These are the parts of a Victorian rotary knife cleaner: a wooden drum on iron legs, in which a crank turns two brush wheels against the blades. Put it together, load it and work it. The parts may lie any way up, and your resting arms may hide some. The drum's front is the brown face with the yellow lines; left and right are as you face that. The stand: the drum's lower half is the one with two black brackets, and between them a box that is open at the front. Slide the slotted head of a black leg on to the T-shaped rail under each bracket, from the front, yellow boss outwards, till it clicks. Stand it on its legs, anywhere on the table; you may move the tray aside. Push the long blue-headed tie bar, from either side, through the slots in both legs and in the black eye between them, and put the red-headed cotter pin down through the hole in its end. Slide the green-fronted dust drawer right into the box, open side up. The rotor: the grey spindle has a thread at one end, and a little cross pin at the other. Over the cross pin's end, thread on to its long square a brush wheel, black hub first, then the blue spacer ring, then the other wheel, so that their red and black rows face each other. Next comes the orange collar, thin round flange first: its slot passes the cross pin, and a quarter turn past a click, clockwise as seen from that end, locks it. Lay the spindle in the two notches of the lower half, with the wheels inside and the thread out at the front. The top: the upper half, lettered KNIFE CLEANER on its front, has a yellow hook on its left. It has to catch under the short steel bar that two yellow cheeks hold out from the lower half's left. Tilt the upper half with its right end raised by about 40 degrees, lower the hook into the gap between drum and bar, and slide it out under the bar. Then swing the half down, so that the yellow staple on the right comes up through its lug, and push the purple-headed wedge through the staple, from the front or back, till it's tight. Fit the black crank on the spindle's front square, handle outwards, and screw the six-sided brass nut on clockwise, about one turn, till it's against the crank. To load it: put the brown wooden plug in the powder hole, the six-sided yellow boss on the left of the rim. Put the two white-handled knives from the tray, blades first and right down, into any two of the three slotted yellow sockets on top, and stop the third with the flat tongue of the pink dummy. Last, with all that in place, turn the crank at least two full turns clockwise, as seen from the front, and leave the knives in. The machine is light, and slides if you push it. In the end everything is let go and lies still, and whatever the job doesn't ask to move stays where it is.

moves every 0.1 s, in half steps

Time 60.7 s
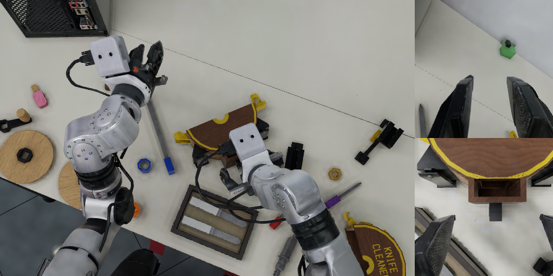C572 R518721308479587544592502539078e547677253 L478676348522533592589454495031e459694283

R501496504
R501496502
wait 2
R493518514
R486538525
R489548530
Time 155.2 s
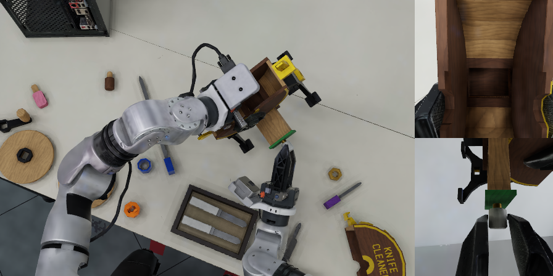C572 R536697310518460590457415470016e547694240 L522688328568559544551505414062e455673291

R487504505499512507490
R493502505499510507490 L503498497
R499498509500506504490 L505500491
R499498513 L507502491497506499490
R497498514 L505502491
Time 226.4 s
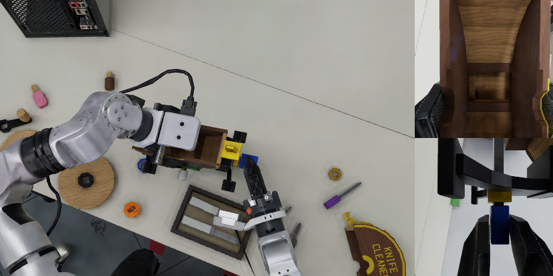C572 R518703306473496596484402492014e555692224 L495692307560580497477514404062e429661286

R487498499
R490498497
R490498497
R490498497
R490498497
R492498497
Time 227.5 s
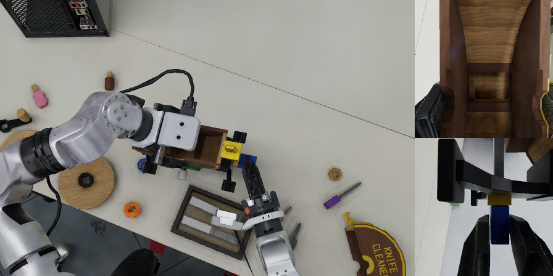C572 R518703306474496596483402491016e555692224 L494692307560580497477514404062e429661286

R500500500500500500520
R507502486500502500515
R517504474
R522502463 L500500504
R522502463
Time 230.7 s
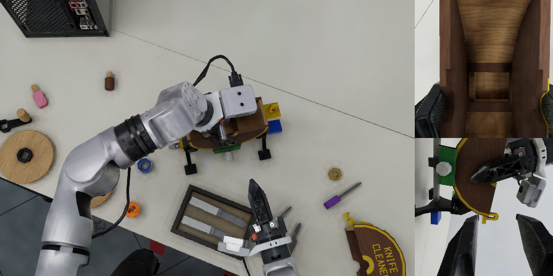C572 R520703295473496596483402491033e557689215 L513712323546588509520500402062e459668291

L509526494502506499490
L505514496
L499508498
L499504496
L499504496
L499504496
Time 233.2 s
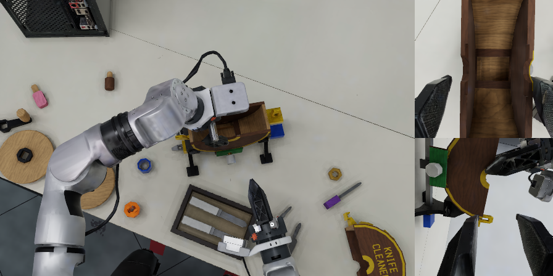C572 R520703295473496596483402491033e557689215 L508706322546588511518503402072e455665292

L496488491
L501496493
L502496495
L500496496
L500496496
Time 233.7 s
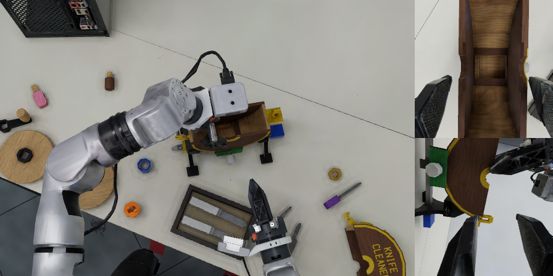C572 R520703295473496596483402491033e558688215 L508705321546588510518502402072e454664292

hold
hold
hold
hold
R509506494479496491500
R516512491460494482500
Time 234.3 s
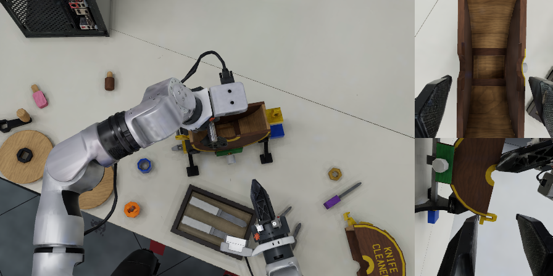C572 R523704295473504596478402498033e559685215 L508704321546588509518501402072e454664292

R514512488449490480500
R509514485445488481500
R510518483444490479500
R510520483444490479500
R512520482442490480500
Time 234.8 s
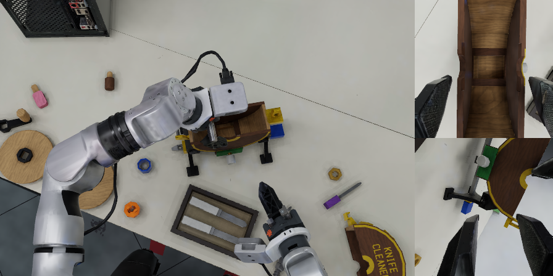C572 R526707292472547584459415534033e562670216 L508704321546588509518501402072e454664292

R519520482442490478500
R522520480441492476500
R525520481443494476500
R523520482444494477500
R525520481442494478500
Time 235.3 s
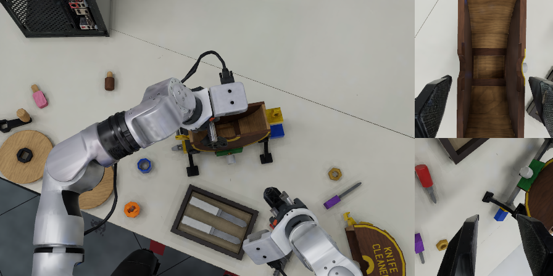C572 R531710289480582554442446561033e562666223 L508704321546588509518501402072e454664292

R527522481441494476500
R528522478441494476500
R529526480443494476500
R530528479444494477500
R526538483453496480500
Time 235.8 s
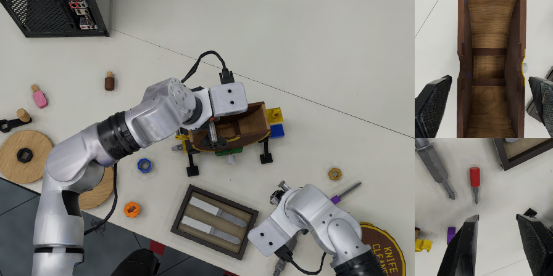C572 R535716285495599514431487571033e559667237 L508704321546588509518501402072e454664292

R523546487462498485500
R515544494479500491500
R512538502492502497500
R508522503e498494505
R504510505e498488505
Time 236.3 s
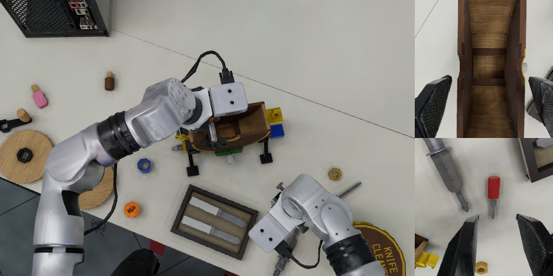C572 R538724283500600500430500571033e557669242 L508704321546588509518501402072e454664292

R503502503
hold
R500496504
R500494504
R501494504
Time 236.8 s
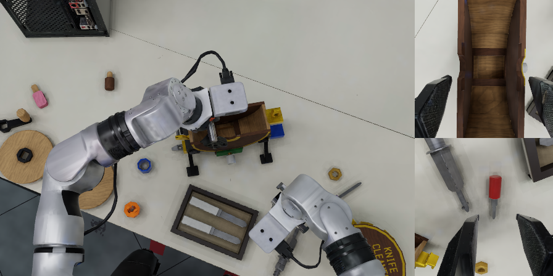C572 R538725283500600500430500571033e556668242 L508704321546588509518501402072e454664292

R501496502
hold
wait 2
R503520503
R507542506
R509550505
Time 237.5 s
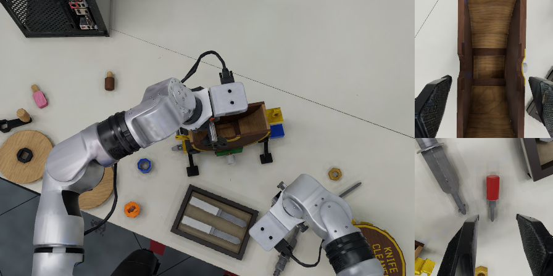C572 R538728284499600501431499572033e556670243 L508704321546588509518501402072e454664292

R505546502
R504534500
R502530499
R502524499
R501522497
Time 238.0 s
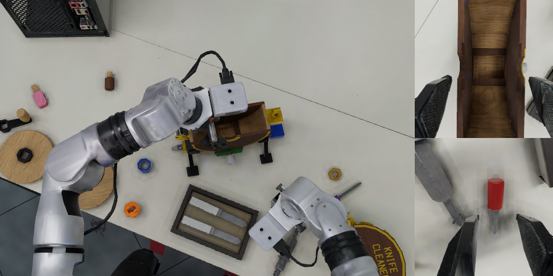C572 R538734284499600501431499573033e555673244 L508704321546588509518501402072e454664292

R501516497
R501510497
R499506498499496498467
R499506498499496498467
R499506498499498498482
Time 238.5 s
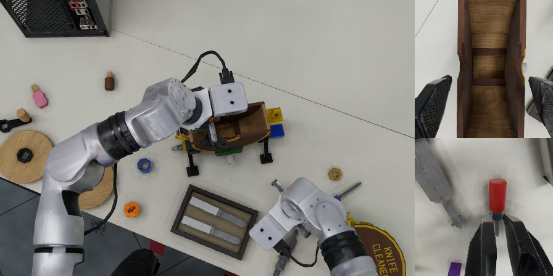C572 R539735284499600501431499572007e555673244 L508704321546588509518501402072e454664292

R499506498499498498493
R499506498499498498493
R499506496499498498493
R499506496
R499506498
R499506498
R499506496
R499506496
R499506496
R499506498
R499506498
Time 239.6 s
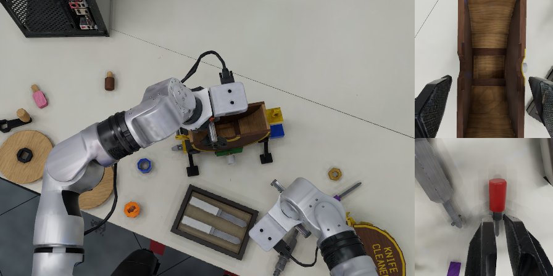C572 R539735284500600501430499572007e555673244 L508704321546588509518501402072e454664292

R491456504502504506493 L485472489506502489489
R480406510503508514493 L469444478511504478489
R454394521506518532493 L474452461517510463483
R434412529510526546493 L492474449521514455488
R428426529508532553493 L506482446526516446483
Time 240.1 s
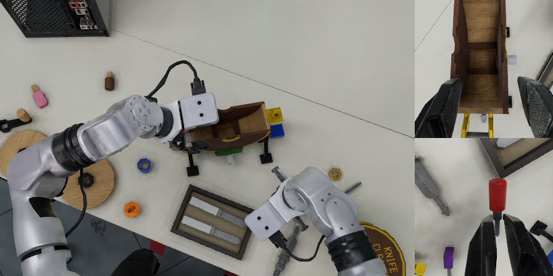C572 R532720288484598506441486579007e556668243 L502700316563576515516507402048e437671289

R431422532508534553493 L514474449530516441489
R435416531506534553493 L514472454531516438484
R440414528506532552493 L514470455531516438488
R449420523503526546493 L513470458534514439494
R455428518501522540493 L510472459536512438500
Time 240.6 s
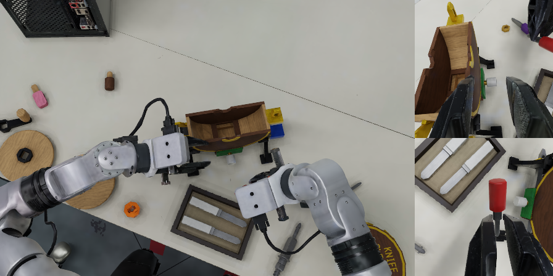C572 R520705293453587516470468590007e557667242 L502700305590540519513518402029e421686276

R465440514500516532493 L505476459534512441500
R472446511500514528493 L504478455534512439500
R481464507503508518493 L499484455533512442500
R491476504502502510493 L495492455531512444500
R496486501e499486498 L494500453527512450500
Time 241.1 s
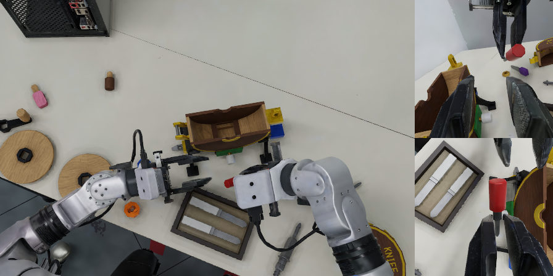C572 R515698295443580519481465592007e557666242 L502697297598492516518533408029e420700262

R496488501e499486498 L493506451524512454500
R496492500 L495508461514508471500
R498494501 L497510475506506489500
R499494503 L498510484
R499496503 L499508487
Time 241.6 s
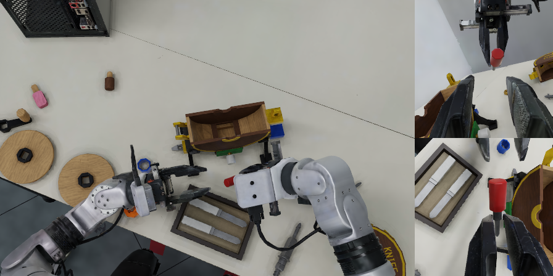C572 R515697295442579519482465592007e557664242 L502697293596475511521540411029e425706258

R500496500 L499506487
L500506489
L501504491
L501502493
L500500496
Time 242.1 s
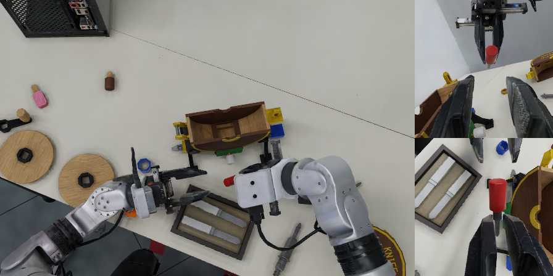C572 R515697295442579519482464592007e557664242 L502698292596475511520539410029e425706257

hold
hold
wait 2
L521492498497496503500
L540484499497492508500
L549486498497494510500
